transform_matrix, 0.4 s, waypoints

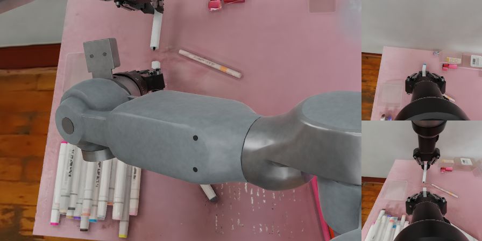R 476 112 38, 53 4 -85, 8 -100 0, 13. L 602 117 41, 17 1 -99, 9 -100 0, 15. Camera 152 -201 855, 26 29 -92, 8 -96 -28
right matrix: 0.844 0.083 0.529 0.476 0.070 -0.997 0.045 0.112 0.531 -0.001 -0.847 0.038; gripper: 0.013
left matrix: 0.981 0.090 0.171 0.602 0.090 -0.996 0.013 0.117 0.172 0.002 -0.985 0.041; gripper: 0.015

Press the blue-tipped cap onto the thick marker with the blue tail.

right matrix: 0.842 0.079 0.533 0.477 0.068 -0.997 0.039 0.111 0.534 0.003 -0.845 0.039; gripper: 0.000
left matrix: 0.981 0.093 0.169 0.602 0.091 -0.996 0.017 0.117 0.170 -0.001 -0.985 0.040; gripper: 0.000
